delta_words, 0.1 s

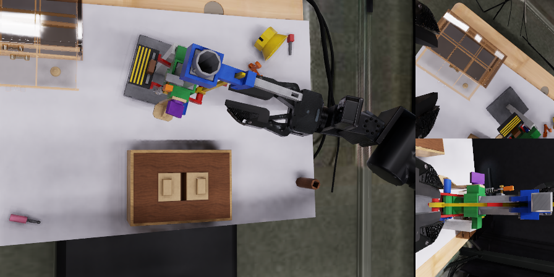R 268 677 108, -94 25 24, 24 -3 97, 20. L -157 551 186, 32 94 14, 58 -7 -81, 65. Camera 876, 30 95 4, 95 -30 0

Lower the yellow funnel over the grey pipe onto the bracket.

R right 0 open 1 L left 2 up 2 tipaway 0 close 1
